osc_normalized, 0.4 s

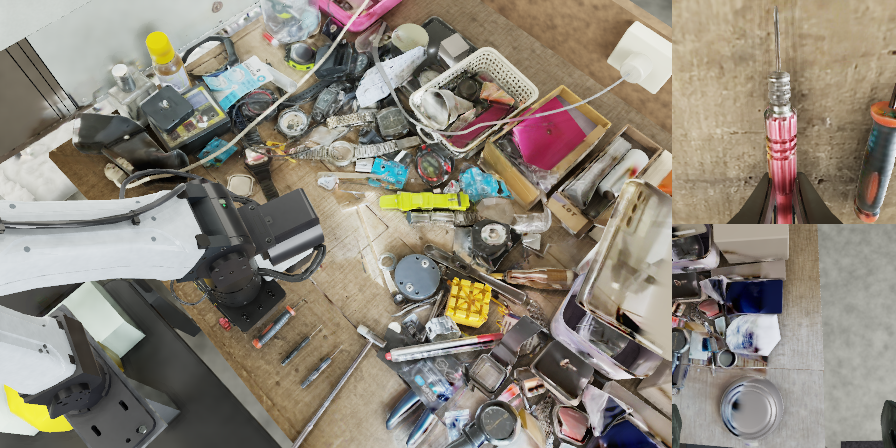R 271 -316 313, 46 1 -89, -1 -100 -2, 98. L 206 210 26, -2 1 -100, 0 -100 -1, 12. Camera 151 -11 759, 27 27 -92, 70 -71 0

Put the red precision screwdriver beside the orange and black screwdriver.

[0.000, 0.000, 0.000, 0.000, 0.000, 0.000, -1.00, -0.009, 0.004, -0.007, 0.000, 0.000, 0.000, 1.00]
